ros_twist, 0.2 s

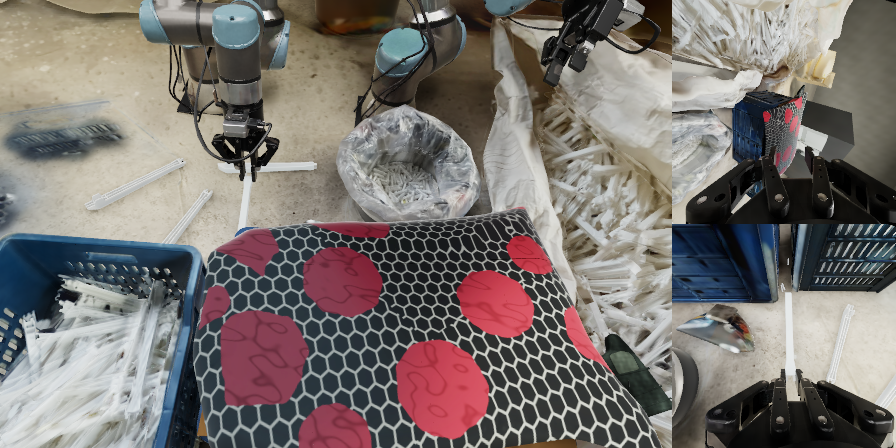R 353 -60 117, 26 2 -96, 6 -100 0, 18. L 318 462 423, 89 -29 -36, 42 22 88, 49. Camera 924 147 842, -55 -1 -84, -11 99 6

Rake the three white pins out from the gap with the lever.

right_twist: {linear: {x: 0.005, y: 0.003, z: 0.004}, angular: {x: -0.01, y: 0.01, z: 0.00}}
right_gripper: {position: 0.000}
left_twist: {linear: {x: 0.000, y: 0.000, z: 0.000}, angular: {x: 0.00, y: 0.00, z: 0.00}}
left_gripper: {position: 0.049}
